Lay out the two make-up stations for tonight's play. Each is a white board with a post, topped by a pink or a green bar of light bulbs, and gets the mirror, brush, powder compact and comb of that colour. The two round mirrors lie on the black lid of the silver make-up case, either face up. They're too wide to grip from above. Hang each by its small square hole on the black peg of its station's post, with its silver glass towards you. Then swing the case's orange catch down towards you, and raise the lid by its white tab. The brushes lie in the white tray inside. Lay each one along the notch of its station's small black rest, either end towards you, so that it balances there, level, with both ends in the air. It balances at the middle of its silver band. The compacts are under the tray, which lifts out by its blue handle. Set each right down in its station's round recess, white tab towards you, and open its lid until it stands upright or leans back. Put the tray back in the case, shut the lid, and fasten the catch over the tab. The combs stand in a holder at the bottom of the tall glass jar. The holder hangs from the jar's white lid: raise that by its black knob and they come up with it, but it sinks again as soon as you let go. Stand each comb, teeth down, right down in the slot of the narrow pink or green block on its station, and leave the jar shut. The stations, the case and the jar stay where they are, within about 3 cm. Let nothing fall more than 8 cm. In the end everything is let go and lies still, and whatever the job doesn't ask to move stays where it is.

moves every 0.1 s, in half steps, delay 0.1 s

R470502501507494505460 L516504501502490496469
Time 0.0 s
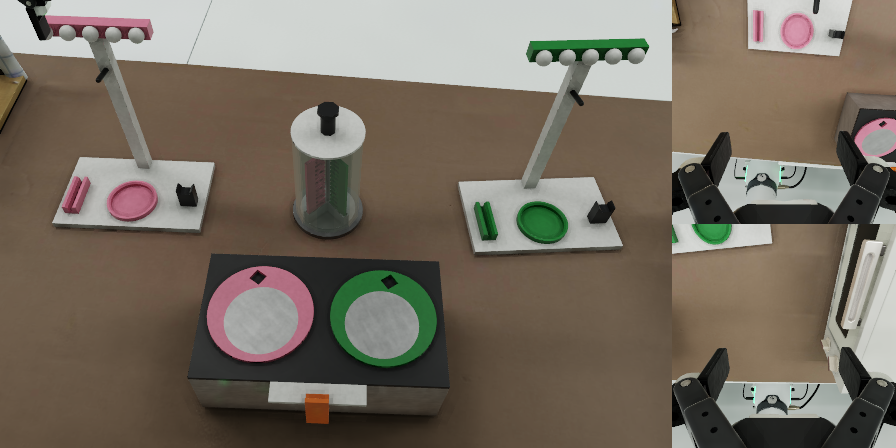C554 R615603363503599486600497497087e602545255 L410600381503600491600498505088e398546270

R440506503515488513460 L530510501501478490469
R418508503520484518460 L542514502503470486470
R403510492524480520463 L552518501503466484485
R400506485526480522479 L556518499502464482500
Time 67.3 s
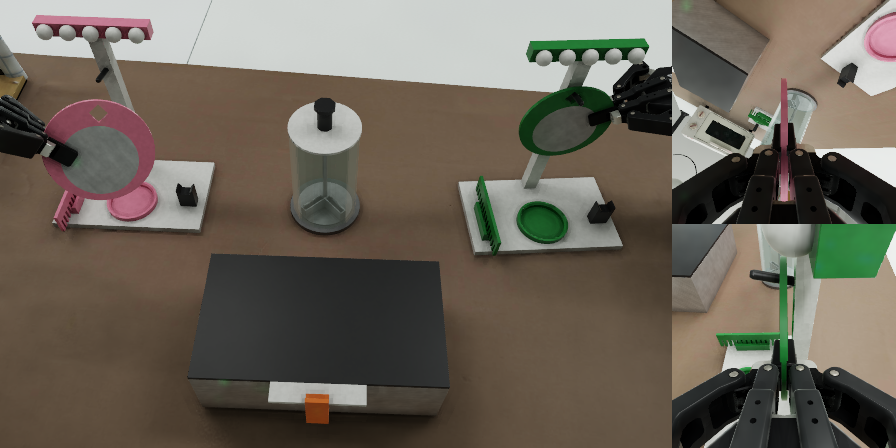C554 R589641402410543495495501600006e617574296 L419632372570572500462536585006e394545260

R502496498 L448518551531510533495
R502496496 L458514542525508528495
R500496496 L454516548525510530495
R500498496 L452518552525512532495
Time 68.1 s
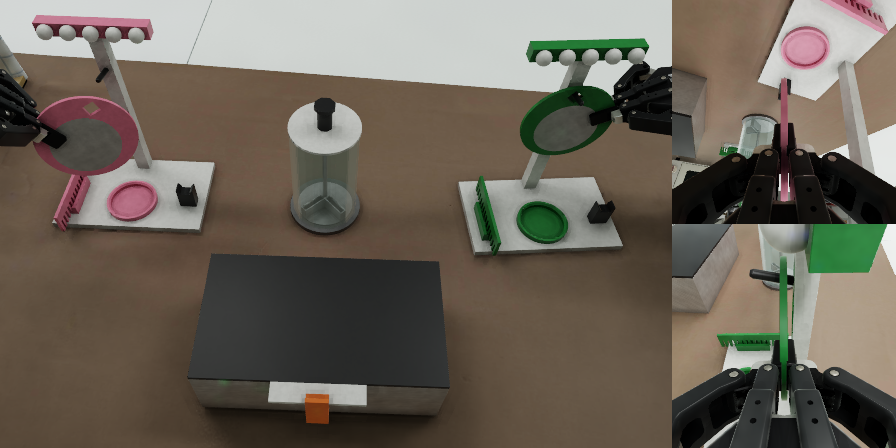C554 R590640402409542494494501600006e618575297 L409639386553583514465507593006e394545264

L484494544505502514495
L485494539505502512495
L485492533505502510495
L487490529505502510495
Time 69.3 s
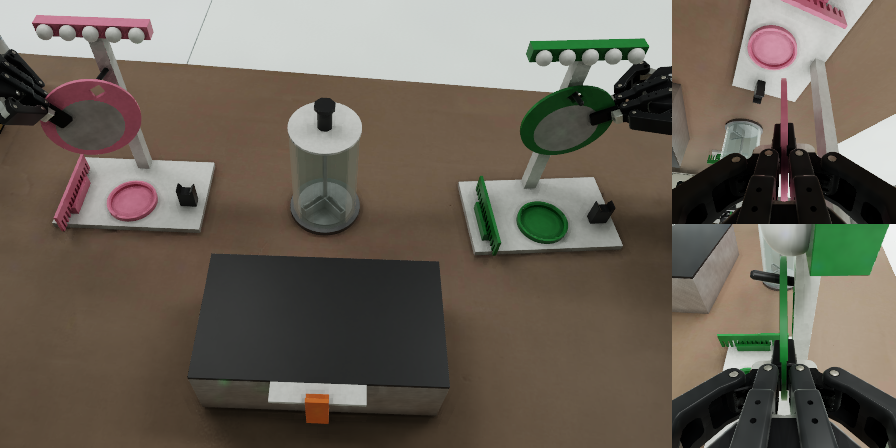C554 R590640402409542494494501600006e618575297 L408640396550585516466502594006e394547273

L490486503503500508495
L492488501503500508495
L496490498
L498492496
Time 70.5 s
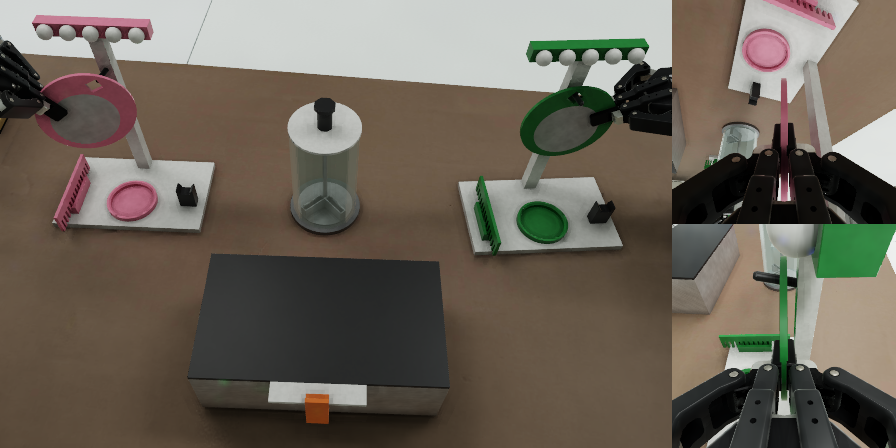C554 R590640402409542494494502600006e618575297 L407638397547587517466499594006e394547272

L500502496
hold
hold
hold
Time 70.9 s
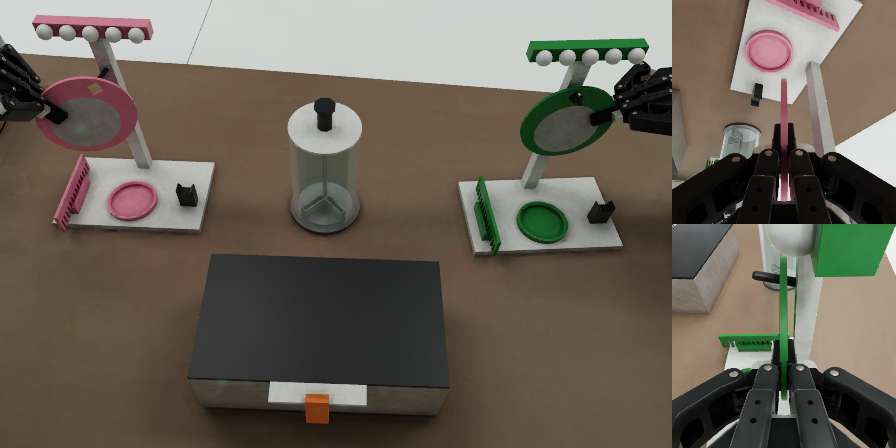C554 R590640402409542494494501600006e618575297 L407638396547587517466500594006e394547272

hold
R500500500500500498531 L501500506
R500500500500500500531 L501500512498500500495
R498500500500500500531 L501500512
R498500500500500500519 L501500512
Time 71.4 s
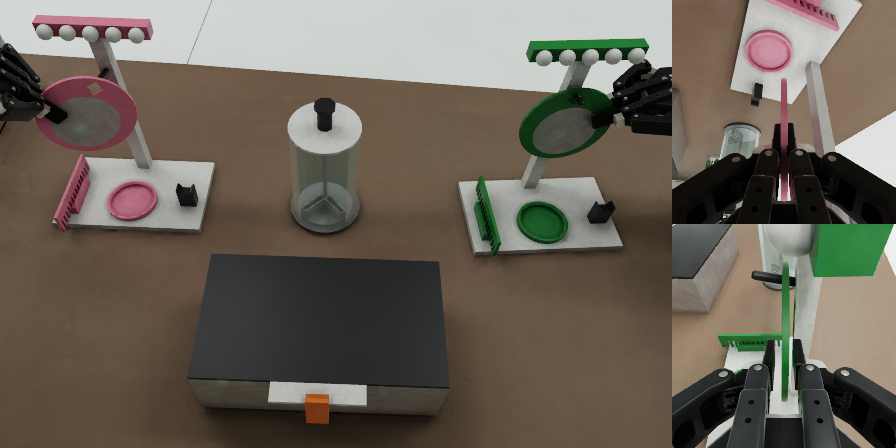C554 R590640402409542495495501600024e618575297 L407638396547587517466500594006e394547271

R520496502499500494506 L501500512
R542492502501500488500 L503500512
R563488505500500482500 L503500514
R577486505500500478500 L501504516
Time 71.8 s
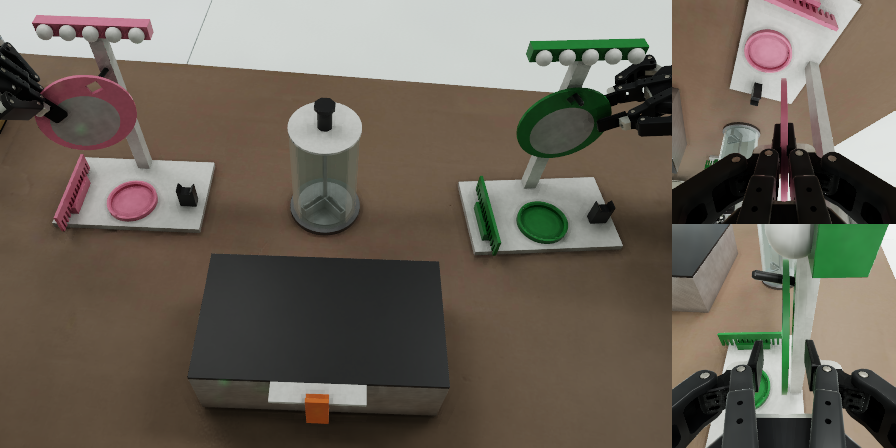C554 R592639402410543495495501600036e618574296 L407638397547587517466500594006e394547272

R571488504498498480500 L502506518
R558490503497498484500 L500510520
R538496499495496490500 L500510520
R524502496495496494500 L502510518
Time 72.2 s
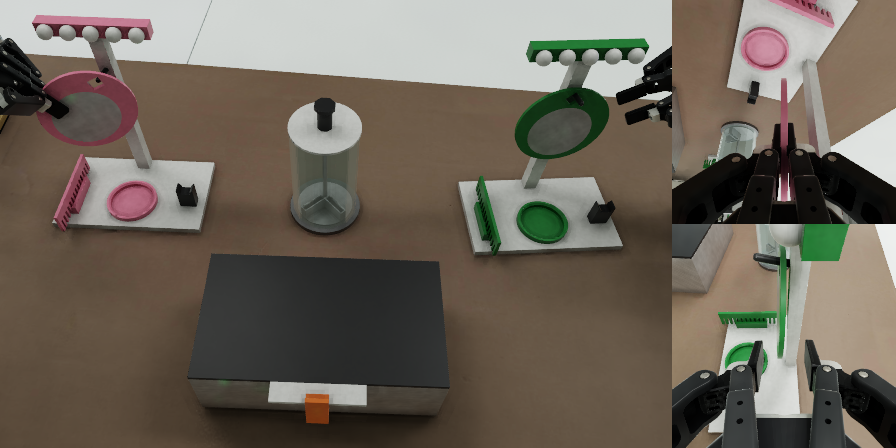C554 R600637403414551498496499600036e619574295 L407638398547587517466500594006e394547273

R515506467495496486500 L501508516
R512510435494496478500 L501508516
R510506409496498472500 L501508516
R505500415498498476500 L501506514
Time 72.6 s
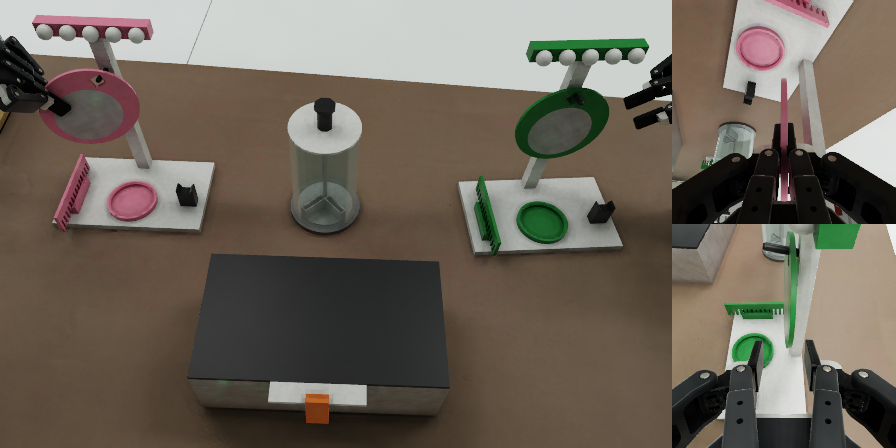C554 R603638400417556496495500600036e618571293 L407638400547587517466500594006e394548275

R480498411500500478492 L501506514
R464502409500500478492 L501506514
R450510406500500476492 L501508516
R459510421500498480500 L501508514
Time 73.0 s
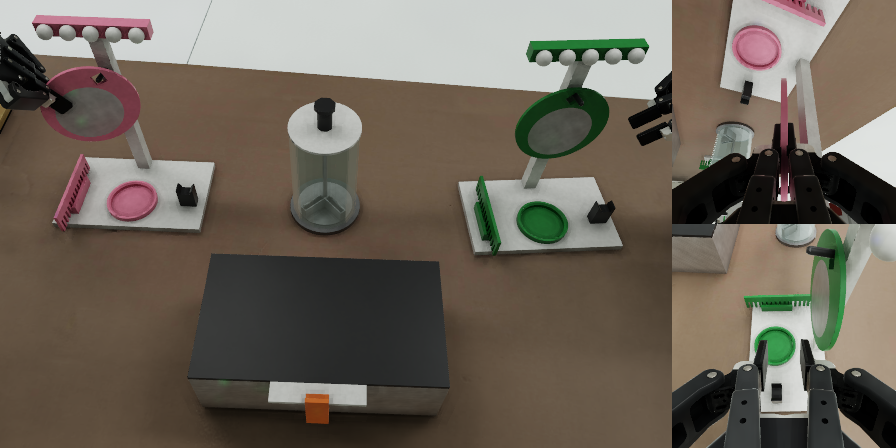C554 R600637390423564496496501600029e613561284 L407639401547587517466500594006e394548276

R453508424500500480500 L501508516
R449506428500502480500 L503508516
R444508429498502480500 L503508516
R453504440497502484500 L503508514
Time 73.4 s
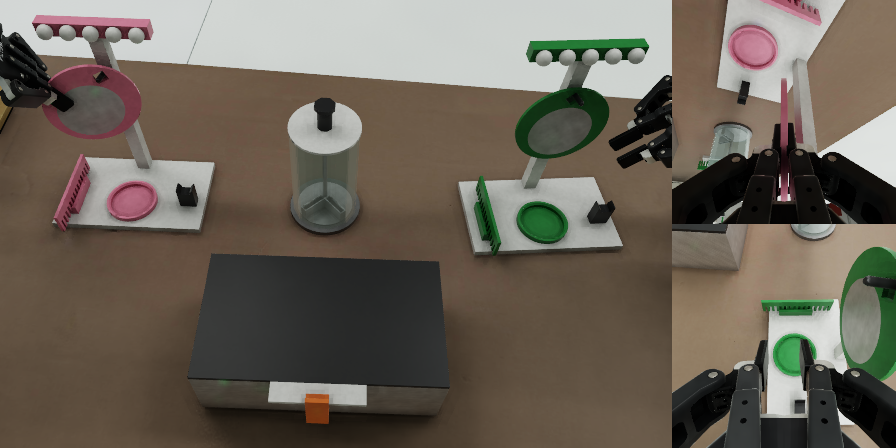C554 R591638381429571496495500600028e608553273 L407639403546587517466500594006e394549278

R448502438496502482500 L501508514
R446502438498504482500 L501510514
R440502435498504480500 L501510514
R451500444498504482500 L501510514
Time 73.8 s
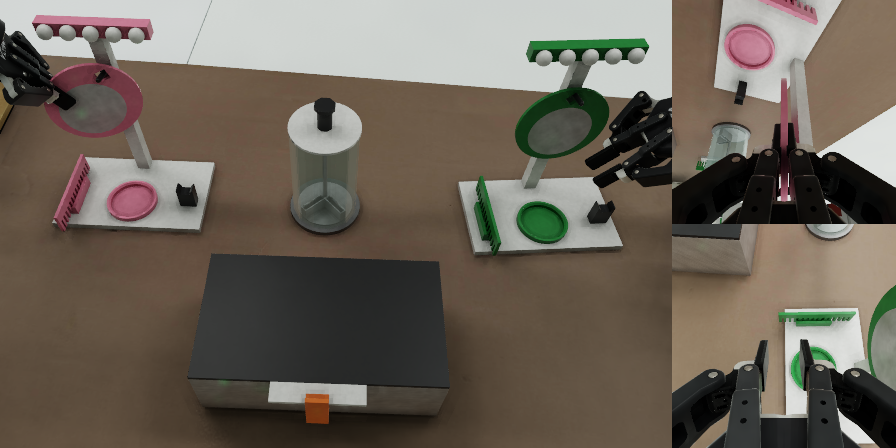C554 R581638373435576496495501600028e604548263 L407639404546587517466500594006e394549279

R451498442498504482500 L503508510
R449498442498504480500 L503506508
R442500439500504480500 L503504506
R453498450500504482500 L503504506
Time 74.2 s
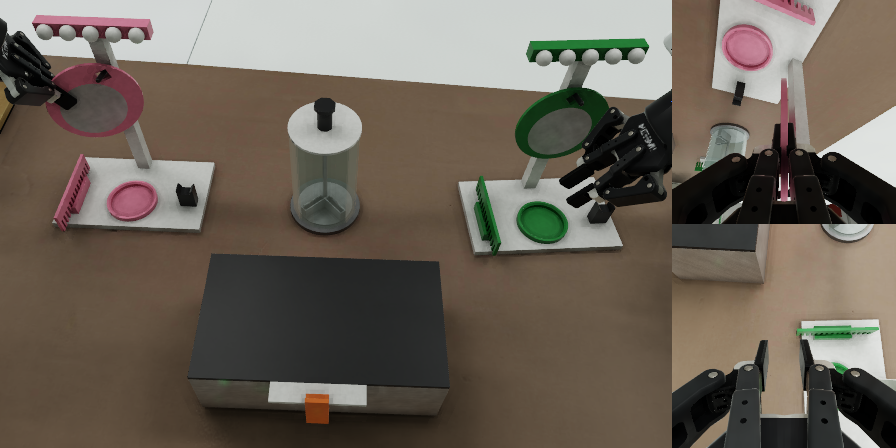C554 R571639365441580496496502600028e602545254 L407640405546587517466500594006e394550280

R451498448500504482500 L503504506
R451496446500504482500 L503504506
R445498443500504480500 L502504504
R456496452501504484500 L502502504
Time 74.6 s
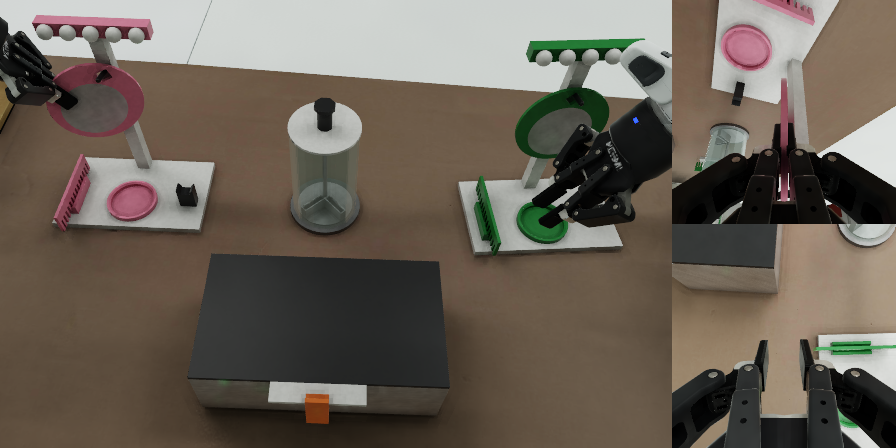C554 R562639357447585496496502600028e600543245 L407640405546587516466500594006e394550281

R453496450500504482500
R451494450500506482500
R445494447500506480500
R454494456501504484500
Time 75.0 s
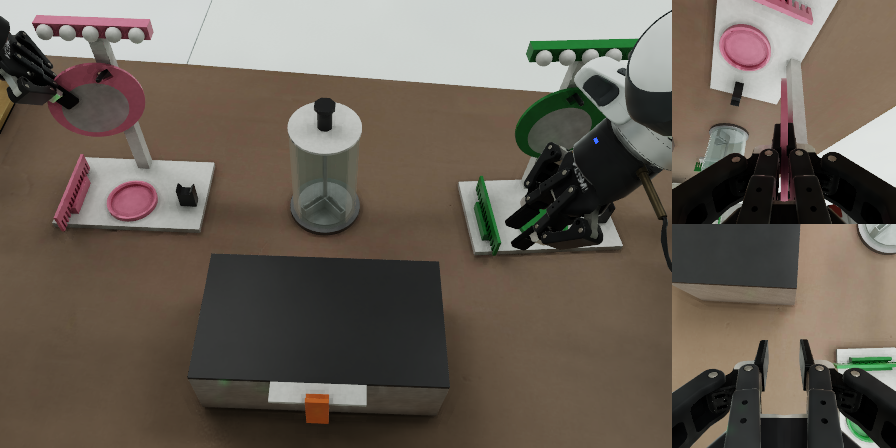C554 R552640349454589496497503600028e599543238 L407641406546587516466500594006e394550281

R452494454502504482500
R452494454502504482500
R443494449502506480500
R454492460503504484500
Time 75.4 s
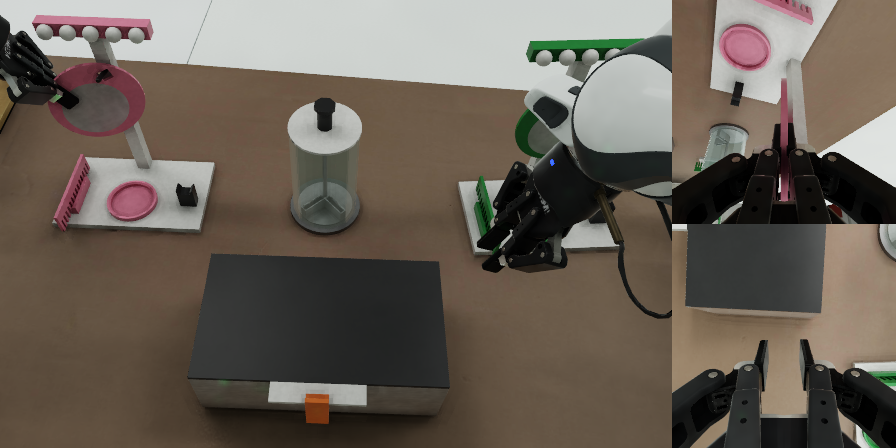C554 R543640342461592496498503600028e598543233 L407641406546587516466501594006e394550281

R452492458503504484500
R450492456503504484500
R444492453502506482500
R452492462503504484500
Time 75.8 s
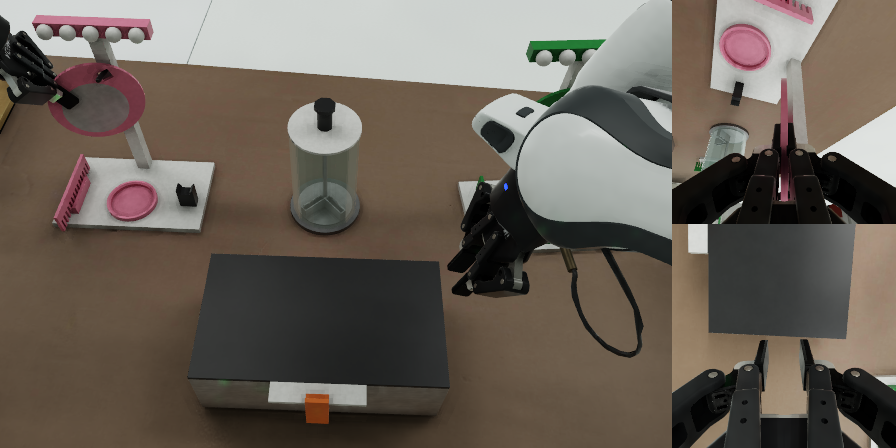C554 R533640334468595497499503600028e597543229 L407641406547587516466501594006e394550281

R450490460503504484500
R448490460505504484500
R440490455504506482500
R449488466505504484500
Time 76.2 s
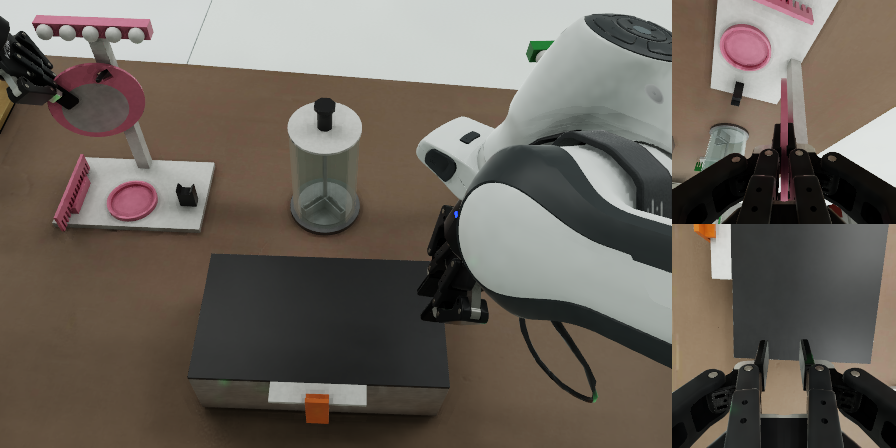C554 R524641326476597497500503600028e596543227 L407641406547587516466501594006e394550281

R445486465503504484500
R441482467503504484500
R430482462503504484500
R439482471501504486500
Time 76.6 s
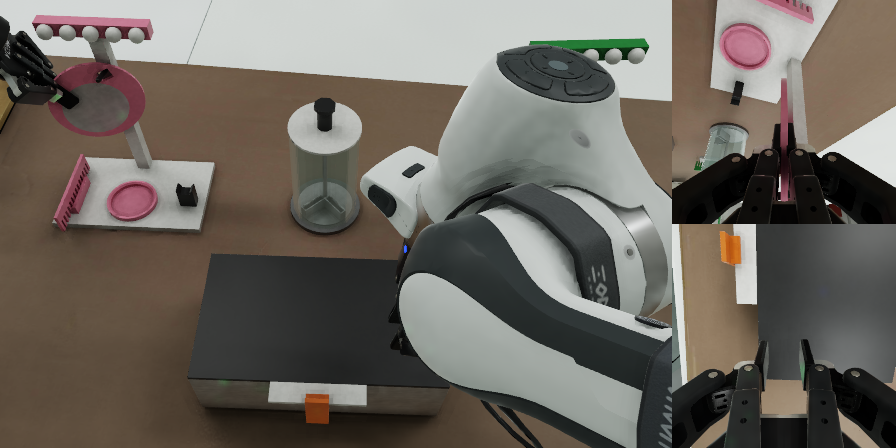C554 R516642318484599499501501600028e594543225 L407641406547587516466501594006e394550281

R435484468499504484500
R433486468497504484500
R427488468497504484500
R429490474495502486500
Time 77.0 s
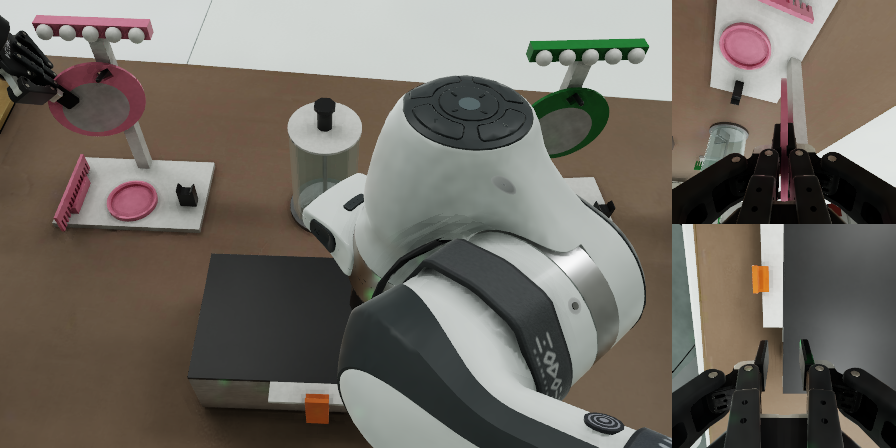C554 R508641310491600502502498600028e593544224 L407640406547587516466501594006e394550281

R440504483495502488500
R453514494495502490500
R464520503493504493500
R468520505493504495500
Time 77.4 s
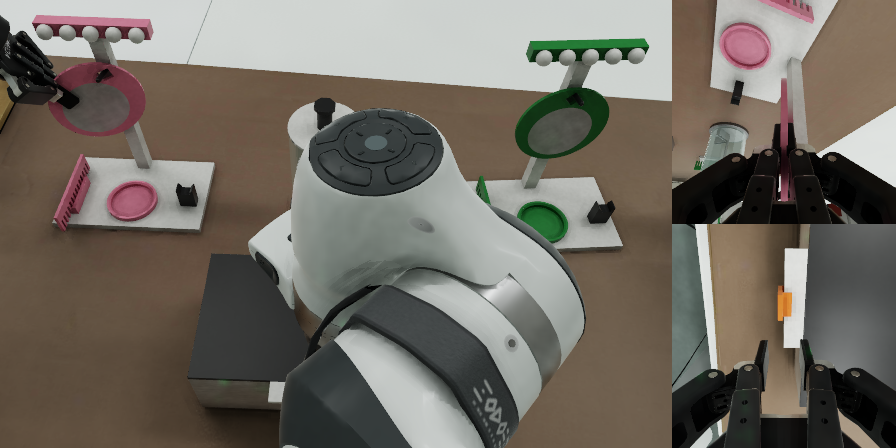C554 R501643305496600502502498600028e590543227 L407641406547587516466501594006e394550281

R469514509496502496500
R469510511
R467508511498502498500
R467506511
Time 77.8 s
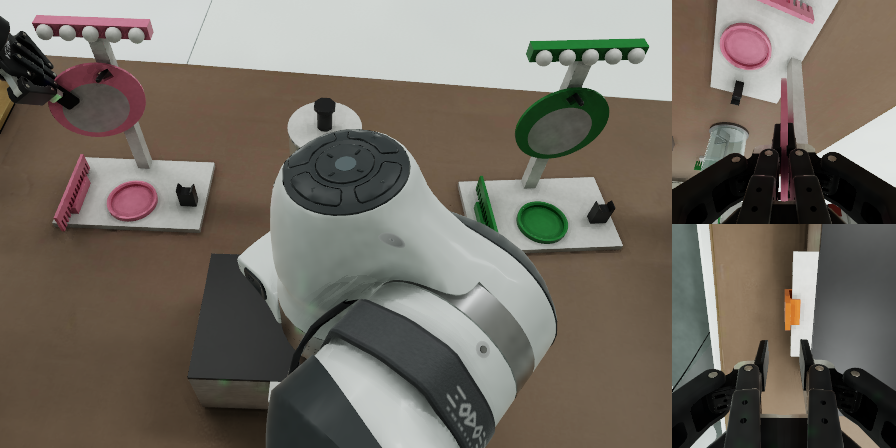C554 R500646304499600500502500600028e589543230 L407641406547587516466501594006e394550281

R467506511500502498500
R467504511
R471500513
R473496514
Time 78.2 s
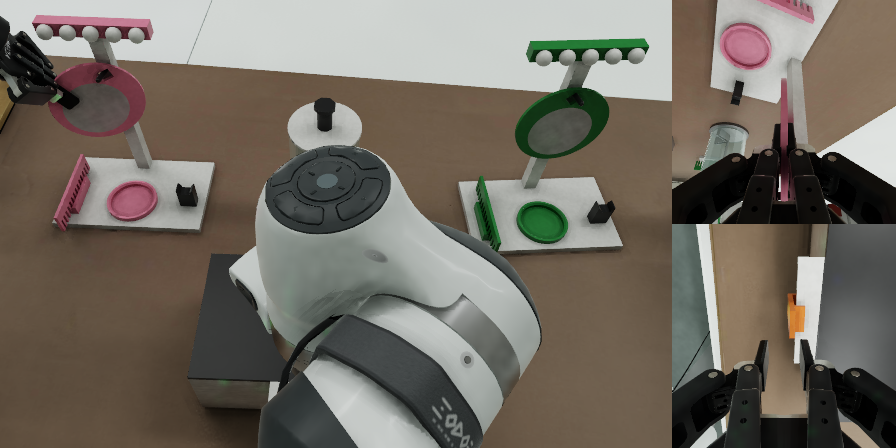C554 R499648303500600501502499600028e588544232 L407641406547587516466501594006e394550281

R476494518
R476492518
R476492518
R477494516
